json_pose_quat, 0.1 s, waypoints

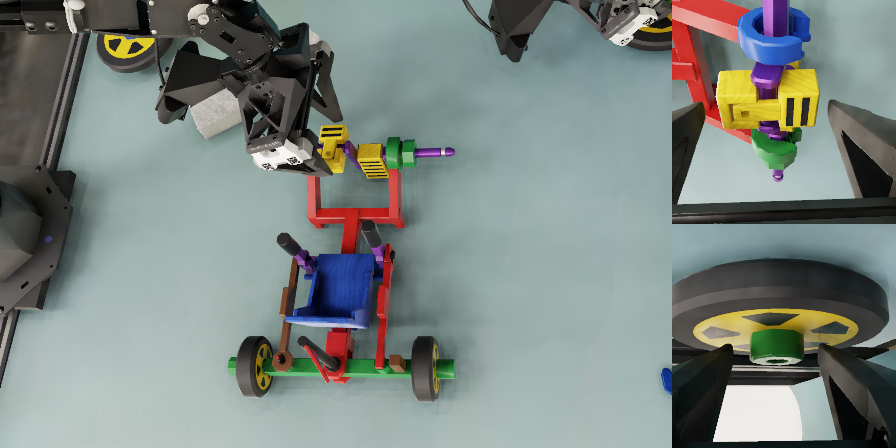R 286 -325 36, 20 -66 -72, 96 28 1, 46. L 89 11 94, -14 -27 -95, 99 0 -15, 67. Camera -244 -205 707, 34 29 -89, 10 -96 -27
{"right": {"position": [0.286, -0.325, 0.036], "rotation": [0.302, 0.558, 0.740, -0.221], "gripper": 0.046}, "left": {"position": [0.089, 0.011, 0.094], "rotation": [0.045, 0.692, 0.705, -0.151], "gripper": 0.067}}

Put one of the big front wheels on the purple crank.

{"right": {"position": [0.287, -0.327, 0.034], "rotation": [0.308, 0.558, 0.737, -0.224]}, "left": {"position": [0.088, 0.012, 0.084], "rotation": [0.039, 0.691, 0.707, -0.147]}}
